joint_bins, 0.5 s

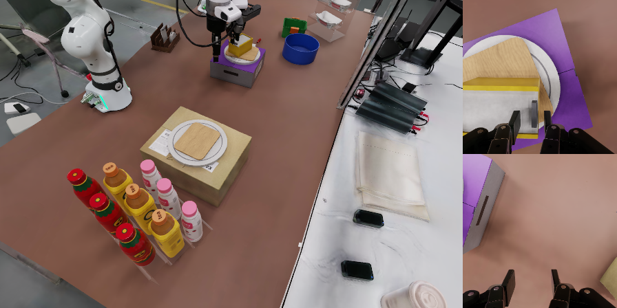R joints 24 -10 6 -134 2 123 0, 401 -284 243, -1 0 -100, 51 -86 -1, 48. L joints -71 29 16 -92 -9 119 -37, 378 -40 192, 0 1 -100, -24 -97 -1, 29. Camera 846 -1122 841, -22 55 -80, 90 44 6

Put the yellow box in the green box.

128 128 128 128 128 128 128 141 128 128 128 129 128 127 128 1
